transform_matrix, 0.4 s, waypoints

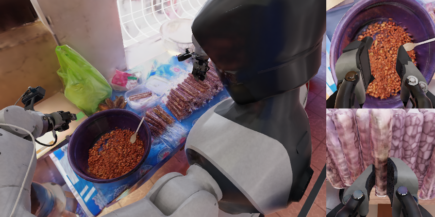R 377 -314 127, 0 0 -100, -8 -100 0, 14. L 481 302 257, 38 -54 -75, -39 -83 40, 26. Camera -38 334 814, 45 -43 -78, -69 -72 0
right matrix: 0.997 -0.078 0.000 0.377 -0.078 -0.997 -0.001 -0.314 0.000 0.001 -1.000 0.127; gripper: 0.014
left matrix: 0.837 -0.389 0.384 0.481 -0.139 -0.831 -0.539 0.302 0.529 0.398 -0.750 0.257; gripper: 0.026

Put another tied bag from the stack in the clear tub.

right matrix: 0.997 -0.079 0.000 0.376 -0.079 -0.997 -0.001 -0.314 0.000 0.001 -1.000 0.138; gripper: 0.000
left matrix: 0.837 -0.389 0.385 0.482 -0.138 -0.831 -0.540 0.302 0.529 0.399 -0.749 0.257; gripper: 0.027
